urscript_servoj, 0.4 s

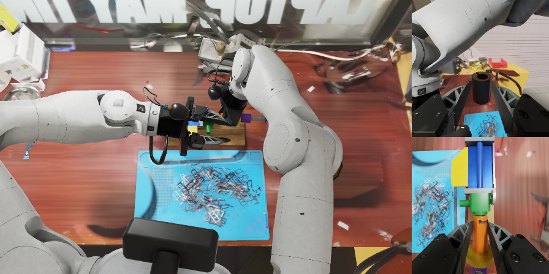R joints 7 -91 -61 -41 77 2 61, 526 -15 110, -10 28 -96, 98 18 -5, 26. L joints -17 -43 46 -106 -88 -26 -30, 392 -43 306, 9 -98 -17, -100 -9 0, 43. Camera 0 -62 1121, 41 7 -91, 17 -98 0
servoj([0.1196, -1.5882, -1.0684, -0.7226, 1.3391, 0.0278, 1.0662]) # right
rq_move(175) # right
servoj([-0.2944, -0.7446, 0.7998, -1.8434, -1.5294, -0.4602, -0.5171]) # left
rq_move(121) # left

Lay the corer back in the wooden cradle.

servoj([0.1140, -1.5908, -1.0687, -0.7193, 1.3439, 0.0220, 1.0650]) # right
rq_move(255) # right
rq_move(118) # left
